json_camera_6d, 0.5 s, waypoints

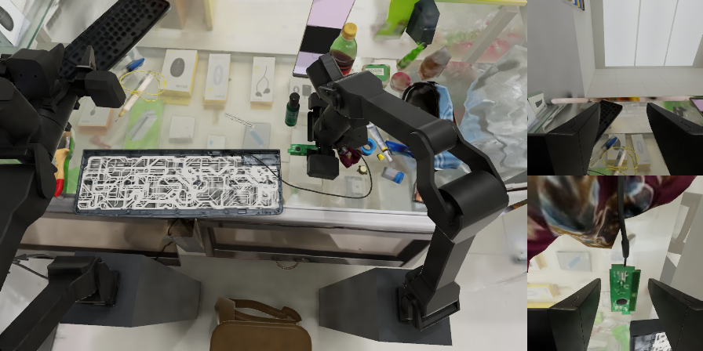R 106 -60 842, -23 34 91, -6 93 -36, 45. L -306 -200 610, 9 -89 46, 100 9 -3, 44. Camera 785, 1 -34 -94
{"right": {"position": [0.106, -0.060, 0.842], "rotation": [0.971, 0.140, 0.194, -0.062, 0.931, -0.360], "gripper": 0.045}, "left": {"position": [-0.306, -0.200, 0.610], "rotation": [0.013, -0.457, -0.890, 0.996, 0.087, -0.030], "gripper": 0.044}}

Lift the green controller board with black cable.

{"right": {"position": [0.105, -0.061, 0.844], "rotation": [0.970, 0.138, 0.201, -0.059, 0.933, -0.356], "gripper": 0.015}, "left": {"position": [-0.306, -0.200, 0.610], "rotation": [0.014, -0.458, -0.889, 0.996, 0.088, -0.030], "gripper": 0.044}}
